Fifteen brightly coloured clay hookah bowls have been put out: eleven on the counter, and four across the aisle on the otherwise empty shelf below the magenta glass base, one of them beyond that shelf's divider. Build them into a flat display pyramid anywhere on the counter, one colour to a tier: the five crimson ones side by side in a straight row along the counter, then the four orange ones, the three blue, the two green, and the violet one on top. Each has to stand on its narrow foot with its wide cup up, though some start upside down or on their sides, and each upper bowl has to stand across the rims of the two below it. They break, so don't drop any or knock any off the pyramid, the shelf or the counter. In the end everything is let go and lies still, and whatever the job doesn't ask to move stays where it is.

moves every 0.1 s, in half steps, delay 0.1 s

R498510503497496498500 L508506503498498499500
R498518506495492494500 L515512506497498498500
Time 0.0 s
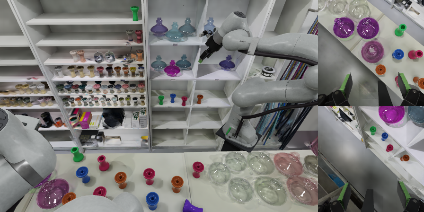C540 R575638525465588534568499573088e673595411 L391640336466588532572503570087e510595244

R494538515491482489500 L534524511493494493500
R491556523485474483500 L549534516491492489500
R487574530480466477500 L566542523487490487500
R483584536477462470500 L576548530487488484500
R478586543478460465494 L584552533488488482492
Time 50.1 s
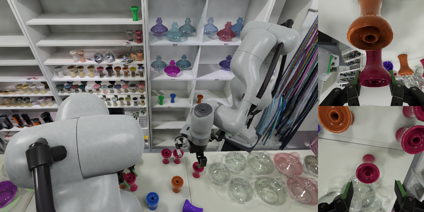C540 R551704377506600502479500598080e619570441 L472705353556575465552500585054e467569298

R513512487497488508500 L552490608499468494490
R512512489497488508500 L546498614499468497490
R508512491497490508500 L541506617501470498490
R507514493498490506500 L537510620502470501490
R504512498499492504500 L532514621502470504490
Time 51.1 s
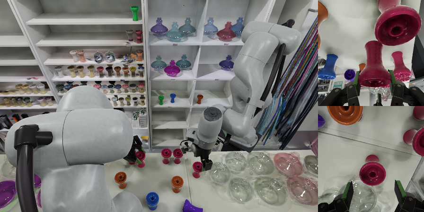C540 R554708375500600501471499596080e620570440 L481706385553584486526499596054e460571306

R499504494 L511514558497488501490
R499504494 L511516551498488499490
R499504494 L509516547498490499490
R499504494 L507518543497490501490
R501504496 L508516542496490499490
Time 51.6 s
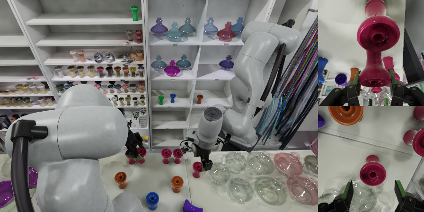C540 R554708374500600500470499596080e620570440 L481708390551586489523499597054e457572309

R499506497 L509514537497490498490
R499506497 L508516534496492495490
R499506497 L507520529496494495490
R499504497 L506524526496494495490
R498504499 L505522525496494495490
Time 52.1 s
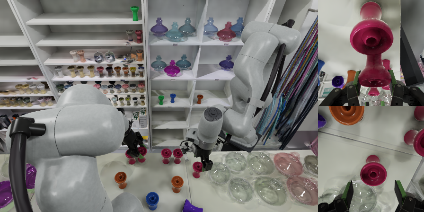C540 R554708374500600500470500595080e619570440 L481710393549587490522499598054e455573311

L506518523496492495490
L504512522496492495490
L504508522496492495490
R497498498 L503508521496494495490
R497498498 L503506521496494495490
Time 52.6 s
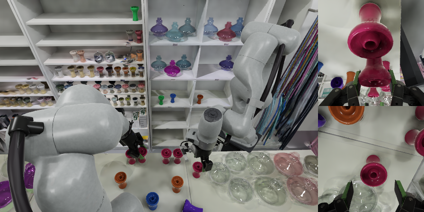C540 R554709374500600500470500595080e619570440 L482711393549587490521499598054e454574312

R497498498 L504508519496494495490
L504508515496496495490
L504506508
L503504502
hold
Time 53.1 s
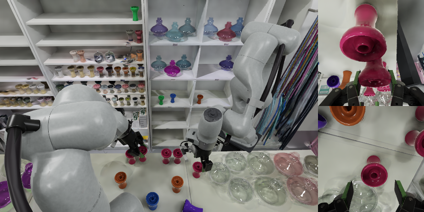C540 R554708374500600500470500595080e619570440 L482712396552585490518500598054e450575315

L499496497
L498494496
L498494496
L496496495
L496496495
L496496495
L496496495
L496496495
L496496495
L497498493
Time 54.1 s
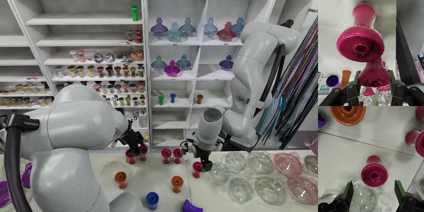C540 R554709374500600500470500595080e619570440 L482712397552585490518500598054e450576315

L498500492
L501502491
L502502494
hold
hold
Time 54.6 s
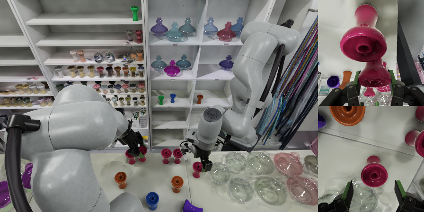C540 R554709374500600500470500595080e618570440 L482712395551585490518501598054e450575315

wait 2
R501508503 L503504499
R499516502 L504512501504500498490
R499530502 L506516499
R499540502 L504520501
R498544499 L507520504
R498536496 L507516507505502496490
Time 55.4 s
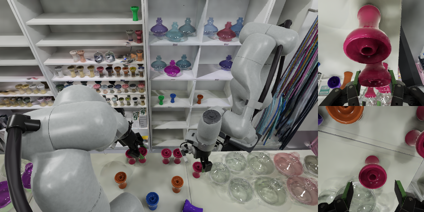C540 R554712375501600502468499595080e616571439 L482714394550586490518501598054e450575315

R499532494496506502500 L508516510505502496490
R499526494496506502500 L507516512505502496490
R497524493496506502500 L505518511505502496490
R498524496498506503500 L505520511503502495490
R496520495497506505500 L505520511503502495490
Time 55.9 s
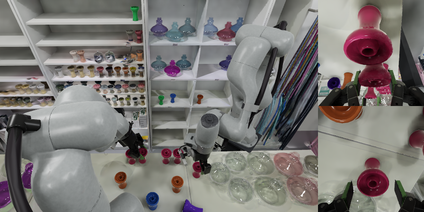C540 R554717375502600502468499595080e612572437 L482714394550586490518501598054e451575315

R497516493497506505500 L505522511503502495490
R499514494495506504500 L505524511503502495490
R499510494496506502500 L505528511504502493490
R501508496496506502500 L505528511504502493490
R499506497498506503500 L505526511504502493490
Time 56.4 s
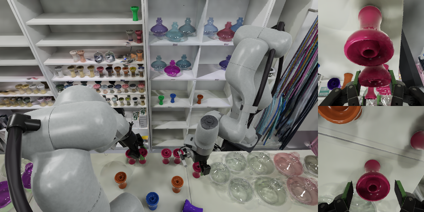C540 R554718375502600501468499595080e610573437 L482715394550586490518501598054e450575315

R499504494498506503500 L505524513503502495490
R499504494498506503500 L505520513503502495490
R499504494496506502500 L504518512503502495490
R501504496496504502500 L504518512503502495490
R501504498 L504518512503502495490
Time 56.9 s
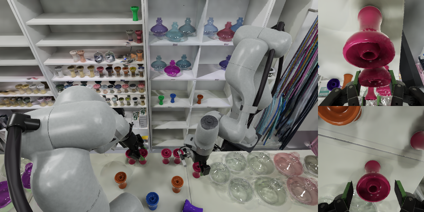C540 R553718374501600501469499595080e610573437 L482716394550586490518500598054e449576316

R504504501 L504516512
R503502502 L503512509
R503500502 L503506509
L500500510
L499498504
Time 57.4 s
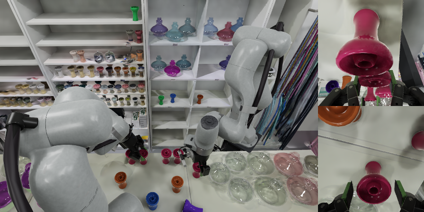C540 R553719374501600500470500595080e609573437 L483718395552585491519499598054e447578318

hold
hold
hold
hold
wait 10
R502496501500500500460 L499498497500500500526
